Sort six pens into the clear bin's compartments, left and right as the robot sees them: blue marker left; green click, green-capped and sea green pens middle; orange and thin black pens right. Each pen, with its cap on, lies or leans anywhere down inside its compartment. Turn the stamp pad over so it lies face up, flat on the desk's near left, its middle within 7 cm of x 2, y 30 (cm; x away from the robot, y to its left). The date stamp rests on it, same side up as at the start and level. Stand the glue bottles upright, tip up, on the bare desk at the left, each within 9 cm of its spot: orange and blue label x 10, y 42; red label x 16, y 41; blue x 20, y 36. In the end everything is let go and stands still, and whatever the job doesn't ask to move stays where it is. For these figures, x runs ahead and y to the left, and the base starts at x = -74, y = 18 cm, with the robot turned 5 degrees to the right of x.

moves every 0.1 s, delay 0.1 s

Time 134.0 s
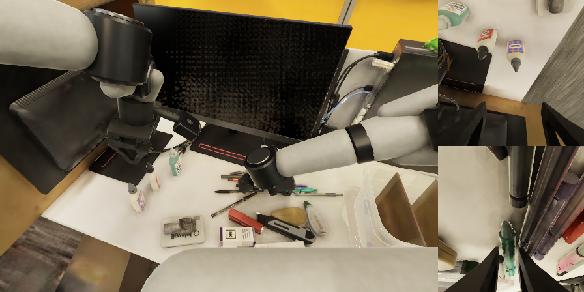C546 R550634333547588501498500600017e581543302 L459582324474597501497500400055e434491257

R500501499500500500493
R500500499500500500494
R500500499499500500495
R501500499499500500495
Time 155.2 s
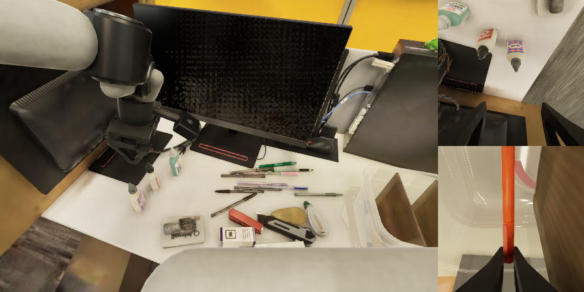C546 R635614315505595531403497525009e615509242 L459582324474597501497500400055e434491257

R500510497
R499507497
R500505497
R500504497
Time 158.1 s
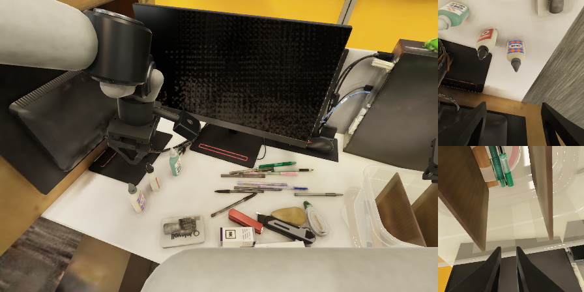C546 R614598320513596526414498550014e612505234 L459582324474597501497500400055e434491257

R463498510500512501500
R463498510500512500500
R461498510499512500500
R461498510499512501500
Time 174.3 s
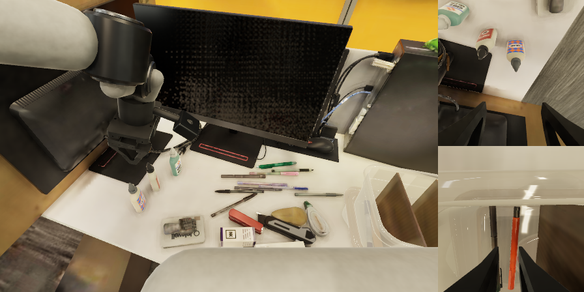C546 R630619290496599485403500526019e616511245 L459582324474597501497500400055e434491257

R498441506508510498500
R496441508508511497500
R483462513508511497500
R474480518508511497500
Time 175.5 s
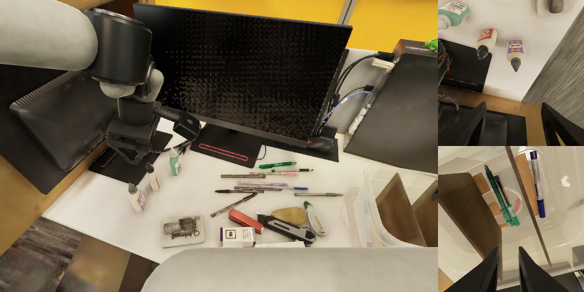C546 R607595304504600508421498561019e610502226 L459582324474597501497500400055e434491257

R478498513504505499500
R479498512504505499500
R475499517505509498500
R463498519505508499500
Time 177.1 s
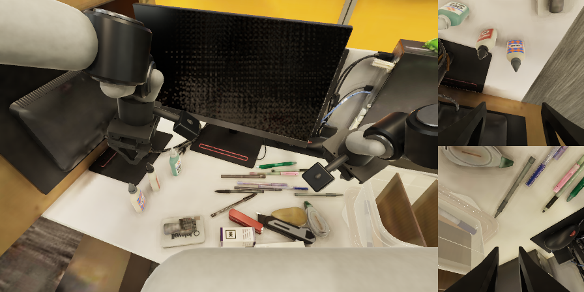C546 R569601327520595525452487587019e612510256 L459582324474597501497500400055e434491257

R478510511502503500500
R480510512502504499500
R478511518505508498500
R468516519505507498500e473521550
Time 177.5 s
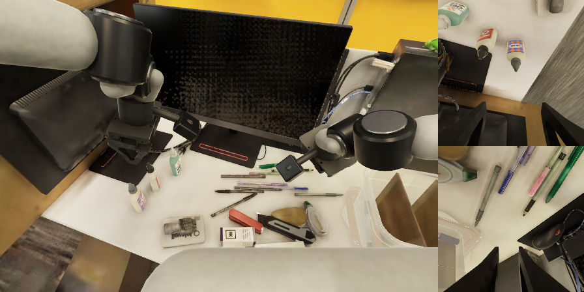C546 R561604334524592530460482590019e608516272 L459582324474597501497500400055e434491257

R477511509502503500500e480511531
R479510510503504499500
R478511516505508498500
R468516518505507499500
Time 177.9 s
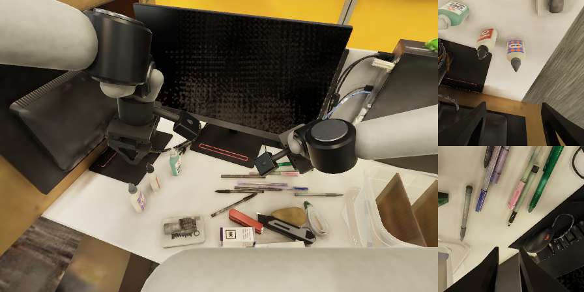C546 R553609340530590533467477592019e600523286 L459582324474597501497500400055e434491257

R477511508502503500500
R480510511503504500500
R479514517505509499500
R473517517505508499500
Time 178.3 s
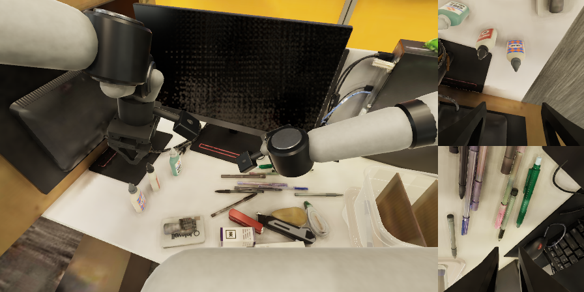C546 R544615347536587535477472593019e588532297 L459582324474597501497500400055e434491257

R477512508502504500500
R488512507502504500500
R496514508503505499500
R498515507503505499500
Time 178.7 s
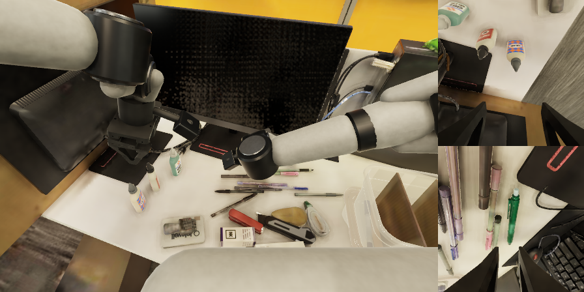C546 R538620350538586535482470594019e579538303 L459582324474597501497500400055e434491257

R494511505503503500500
R496509505503503500500
R497507505503503500500
R497505505502502500500
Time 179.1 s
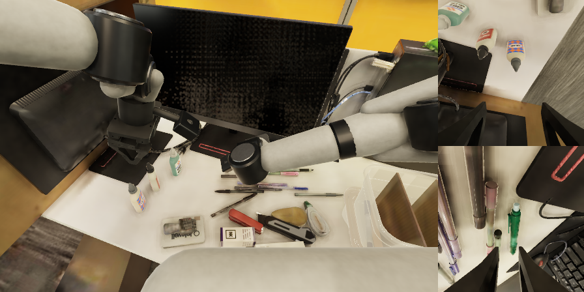C546 R537626352541584535487468594019e575544304 L459582324474597501497500400055e434491257

R497505505502502500500
R498505505503502500500
R498505504503502499500
R498502503
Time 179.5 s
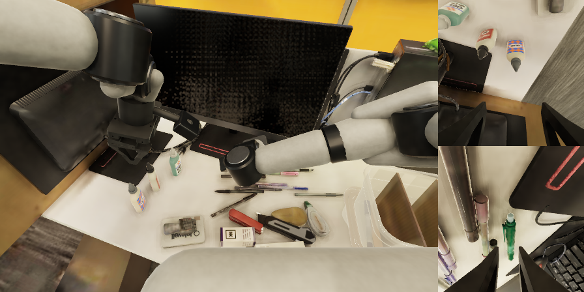C546 R537628354542583536488465593019e573547304 L459582324474597501497500400055e434491257

R498498502
R499496503
R501496503e502501499
R502497503
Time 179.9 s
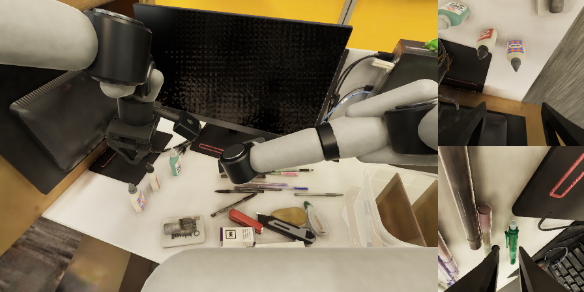C546 R536630353542583536488465593019e571546305 L459582324474597501497500400055e434491257

R501497502
R501497502
R500498501
hold
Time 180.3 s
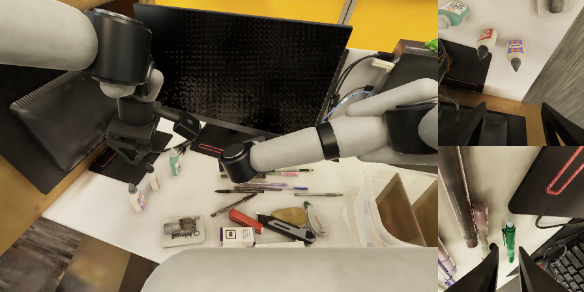C546 R536629354543583537489465593019e571546305 L459582324474597501497500400055e434491257

hold
hold
R500505501498499500500
R500508503
R499510503497499500500
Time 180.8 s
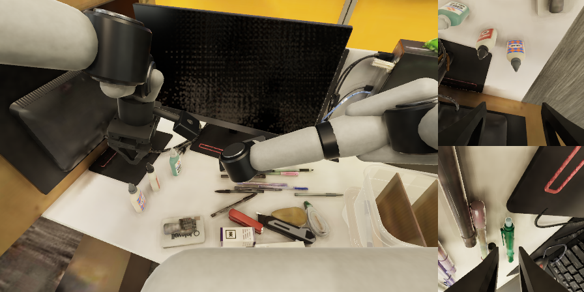C546 R537629355543582537489465593019e571546305 L459582324474597501497500400055e434491257

R497511501497498501500
R497509499497498501500
R499509499
R500509501
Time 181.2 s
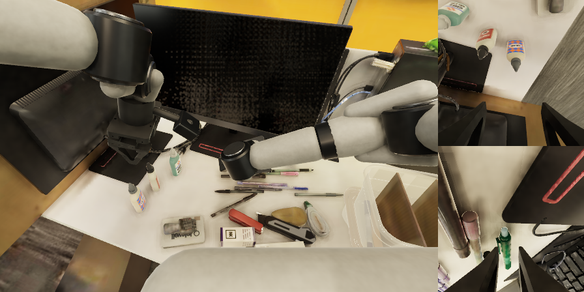C546 R537631356543583536488466593019e570547305 L459582324474597501497500400055e434491257

R498511500
R497509499
R497506499
R498503499
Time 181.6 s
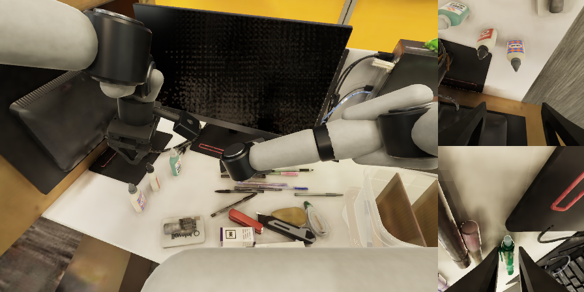C546 R537633356543583534488467594019e570548305 L459582324474597501497500400055e434491257

R498504499
R498504499
R498504498
R498504498
R498504498
R498503498
R498503498
R498504498
R498503498
R498503498
R498504498
R498504498499499500495
R498503498499499500495
R499502498499499500493
R500502499499500500494
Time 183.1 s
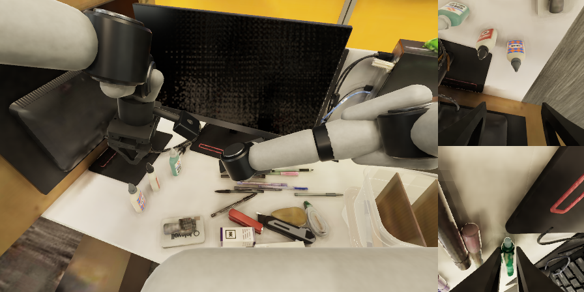C546 R536634356543584534488468594013e570549305 L459582324474597501497500400055e434491257

R500501499499500500495
R500501499500500500495
R500501499500499500495
R500501498499500500495
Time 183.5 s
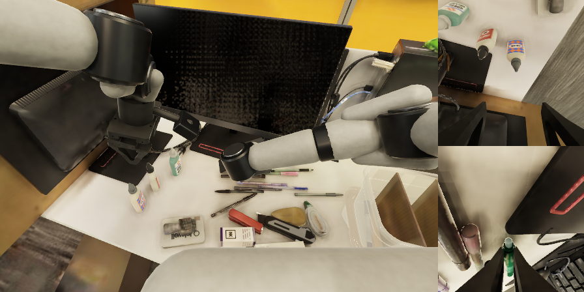C546 R536634356543584534488468594009e570548305 L459582324474597501497500400055e434491257

R500491495499500500506
R501479493
R502471492
R507469494
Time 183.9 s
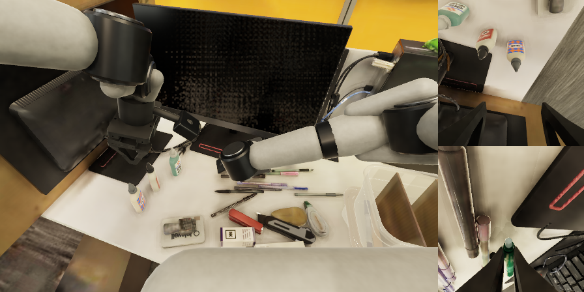C546 R535628354541584535486468594009e571545305 L459582324474597501497500400055e434491257

R506482495
R504493499
R504499499
R504500498
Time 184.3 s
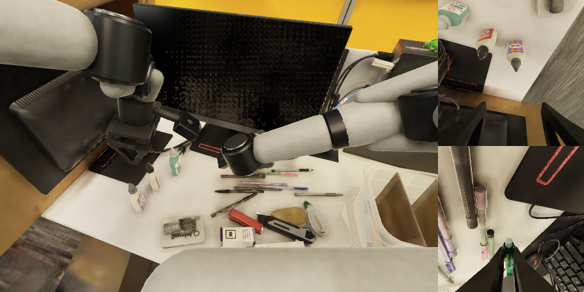C546 R535623353541584536486467593009e572540305 L459582324474597501497500400055e434491257

R504499498
R504499499
R503500499
hold
hold
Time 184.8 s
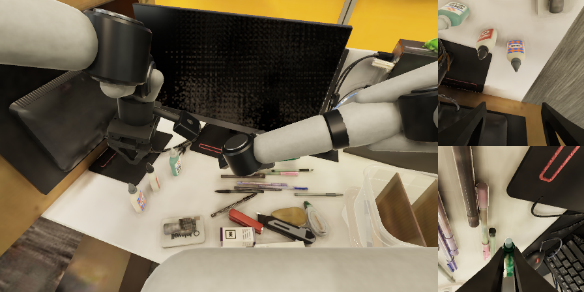C546 R536623353542584535487468594009e573539304 L459582324474597501497500400055e434491257

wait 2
R511483490497495505500
R522467479493490510500
R530457479492489512500
R534457481493491512500
